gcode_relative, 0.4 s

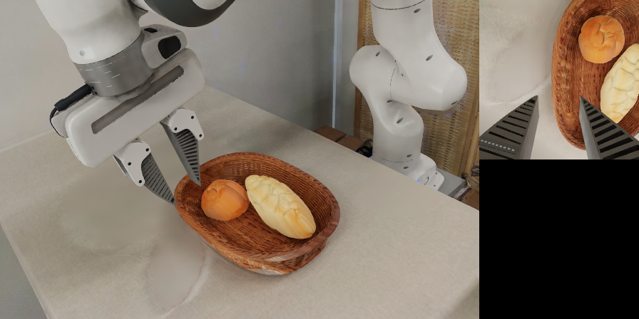R 575 0 156, -21 0 -98, -98 -3 21, 44. Camera 800 498 553, -47 -69 -56, -78 62 -11

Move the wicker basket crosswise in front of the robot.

G91 G1 X-0.2 Y-0.2 Z-1.0 A0.0 B0.3 C0.0 S43.9
